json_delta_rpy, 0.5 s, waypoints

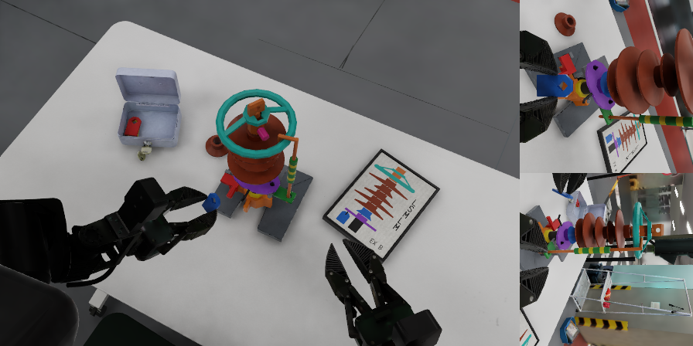R 438 -200 204, 63 75 -21, 77 -64 0, 19. L 420 42 134, 77 -28 -58, -42 -90 -12, 27. Camera 157 -213 954, 40 22 -89, 49 -87 0

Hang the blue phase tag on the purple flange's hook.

{"right": {"position": {"x": 0.1, "y": 0.0, "z": -0.1}, "grip": 0.19}, "left": {"position": {"x": -22.1, "y": -28.4, "z": -0.3}, "rotation": {"roll": -7.0, "pitch": 1.3, "yaw": 8.1}, "grip": 0.17}}
